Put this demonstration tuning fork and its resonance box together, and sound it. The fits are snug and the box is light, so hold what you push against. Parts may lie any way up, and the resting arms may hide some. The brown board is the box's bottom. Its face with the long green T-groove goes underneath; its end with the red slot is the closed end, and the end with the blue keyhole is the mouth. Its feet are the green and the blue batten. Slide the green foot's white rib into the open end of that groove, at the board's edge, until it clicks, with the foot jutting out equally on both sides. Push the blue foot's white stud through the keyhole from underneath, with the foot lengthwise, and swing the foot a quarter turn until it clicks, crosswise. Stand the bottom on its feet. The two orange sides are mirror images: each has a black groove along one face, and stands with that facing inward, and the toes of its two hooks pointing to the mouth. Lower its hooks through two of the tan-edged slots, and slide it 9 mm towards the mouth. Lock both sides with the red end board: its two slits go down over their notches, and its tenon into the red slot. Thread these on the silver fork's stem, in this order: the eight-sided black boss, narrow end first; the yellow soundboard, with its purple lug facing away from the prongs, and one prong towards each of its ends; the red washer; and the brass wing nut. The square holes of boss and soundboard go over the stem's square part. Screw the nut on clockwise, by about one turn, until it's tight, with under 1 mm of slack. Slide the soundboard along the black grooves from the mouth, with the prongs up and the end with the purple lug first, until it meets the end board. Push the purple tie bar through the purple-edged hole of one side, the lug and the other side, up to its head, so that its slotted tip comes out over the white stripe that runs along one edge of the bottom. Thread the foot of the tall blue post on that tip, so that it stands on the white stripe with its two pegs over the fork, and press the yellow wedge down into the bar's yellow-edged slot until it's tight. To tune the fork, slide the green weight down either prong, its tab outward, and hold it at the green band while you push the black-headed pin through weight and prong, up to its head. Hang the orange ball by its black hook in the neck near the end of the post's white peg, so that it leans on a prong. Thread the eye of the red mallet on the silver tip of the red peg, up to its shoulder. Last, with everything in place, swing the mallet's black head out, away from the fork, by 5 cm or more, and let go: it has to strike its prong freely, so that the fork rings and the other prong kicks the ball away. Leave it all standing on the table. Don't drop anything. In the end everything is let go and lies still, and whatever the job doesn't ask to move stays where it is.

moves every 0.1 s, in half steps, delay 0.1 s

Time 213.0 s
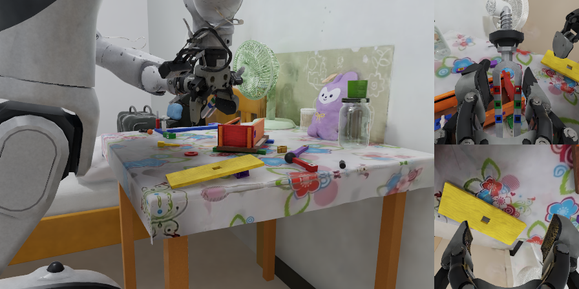C512 R494529432500599516562487578093e494460343 L503512476577510437437502423039e385475539

R464540447484438460500e497490489
R466538448482440464500e502486492
R472534449482442464500
R472534452483446465500
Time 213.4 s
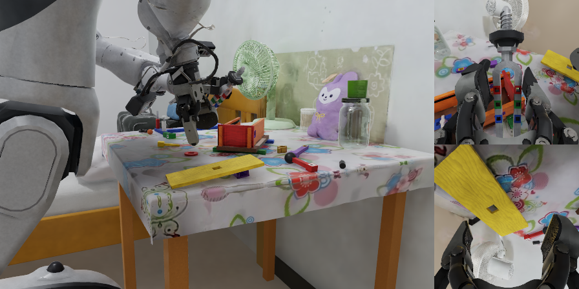C512 R489537421526596510516486598093e494459341 L503512476577510437437502423039e385475539

R472534452485444466500
R480528463488452470500
R480524467488462477500
R489514482493476484500
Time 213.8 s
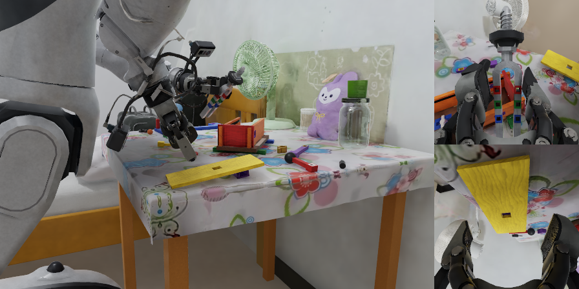C512 R484543413544589513479496598093e498456344 L503512476577510437437502423039e385475539

R496508491497488494500
Re518492522
Re516492521
R504498505
